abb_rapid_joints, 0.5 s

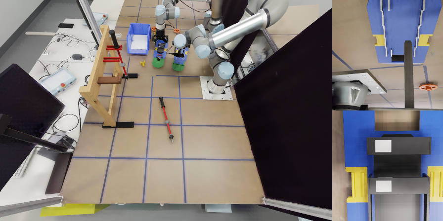R joints 109 -71 106 -126 -91 115, 491 -70 84, 0 0 -100, -99 11 0, 86. L joints -80 -75 -130 -91 45 -56, 310 100 214, -17 -76 -63, 98 -22 0, 72. Camera 453 1085 914, -2 -47 -88, -100 -1 3
T_ROB_R: MoveAbsJ [108.7,-70.8,106.3,-125.8,-90.6,115.3], vmax, fine, tool0;
T_ROB_R: g_MoveTo 85.5;
T_ROB_L: MoveAbsJ [-79.9,-74.5,-129.9,-90.6,44.7,-56.5], vmax, fine, tool0;
T_ROB_L: g_MoveTo 72.0;

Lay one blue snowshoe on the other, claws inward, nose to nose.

T_ROB_R: MoveAbsJ [108.6,-67.3,108.8,-132.0,-90.3,115.6], vmax, fine, tool0;
T_ROB_R: g_MoveTo 86.0;
T_ROB_L: g_MoveTo 31.8;
